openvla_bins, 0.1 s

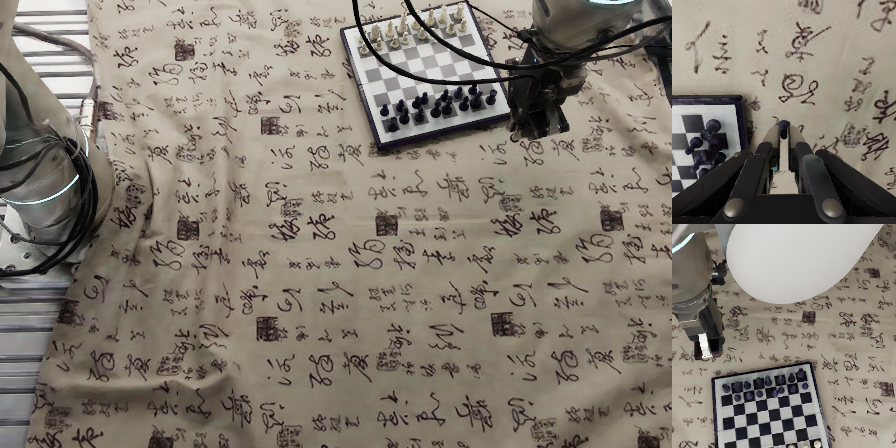R 253 -130 887, 1 37 93, 25 90 -36, 6. Camera 836, -1 -37 -93

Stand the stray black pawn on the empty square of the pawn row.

128 125 127 128 128 127 1
